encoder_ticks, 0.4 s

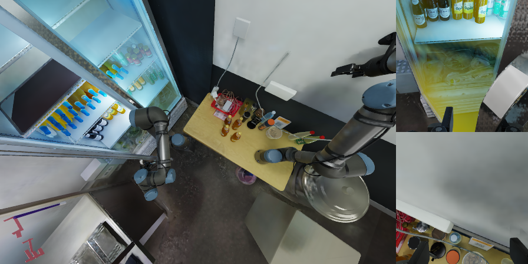R joints -72 -80 -45 -120 84 15, 383 -472 705, 46 2 -89, 3 -100 -1, 88. L joints 109 -76 -105 -134 59 154, -269 620 335, 44 69 -58, 84 -54 0, 45. Camera -145 106 1226, 23 14 -96, 19 -98 -9
1230,1142,1541,679,3004,2218,88,3284,1183,849,518,2721,3798,45

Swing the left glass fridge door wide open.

1230,1142,1541,679,3004,2218,88,3255,1119,899,529,2723,3801,45
